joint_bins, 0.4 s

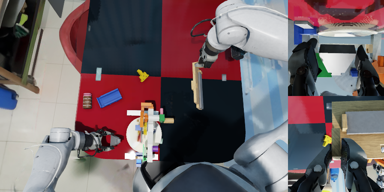R joints 90 -30 -85 -107 -158 30 -75, 334 -395 300, -2 7 -100, -76 65 6, 13. L joints -5 -73 57 -59 -110 39 -61, 347 100 63, -50 -58 -65, 77 -63 -3, 54. Camera 253 -33 994, 17 -14 -97, -64 -77 0

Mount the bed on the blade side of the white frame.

94 100 144 144 159 140 149 0 128 128 128 128 128 128 128 29
